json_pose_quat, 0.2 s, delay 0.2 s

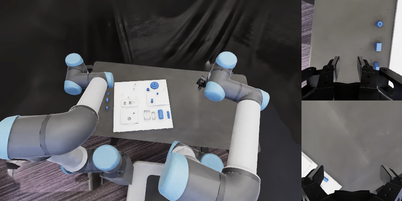R 369 -238 270, 7 -3 -100, -60 -80 -2, 85. L 399 447 143, 0 0 -100, 17 -99 0, 28. Camera -151 37 1080, 48 3 -87, 8 -100 1
{"right": {"position": [0.369, -0.238, 0.270], "rotation": [0.001, 0.948, -0.316, 0.036], "gripper": 0.085}, "left": {"position": [0.399, 0.447, 0.143], "rotation": [0.000, -0.996, -0.085, -0.002], "gripper": 0.028}}

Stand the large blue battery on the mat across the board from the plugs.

{"right": {"position": [0.410, -0.198, 0.206], "rotation": [0.011, 0.968, -0.231, 0.095]}, "left": {"position": [0.399, 0.447, 0.144], "rotation": [0.001, -0.996, -0.085, -0.002]}}
